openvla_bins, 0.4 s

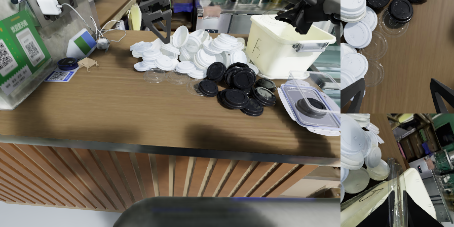R 351 -312 537, -38 -35 86, 40 -90 -19, 10. L -12 -222 464, 33 66 68, 3 71 -70, 82. Base. Camera 373, 1 -70 -72

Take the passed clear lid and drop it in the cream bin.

166 116 145 104 147 162 26 131 126 126 129 129 129 234 128 128 128
